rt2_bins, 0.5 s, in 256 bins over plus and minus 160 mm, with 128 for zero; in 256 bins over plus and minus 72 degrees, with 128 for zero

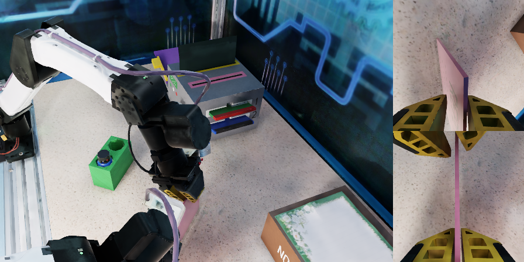R 259 -207 81, 58 47 -67, 66 -75 4, 2. L 328 -141 103, 25 -31 -92, 59 -70 40, 17. Camera 160 -514 658, 32 67 -67, 91 -41 3

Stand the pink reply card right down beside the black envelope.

0 128 128 128 128 128 128 255 128 129 128 128 128 128 206
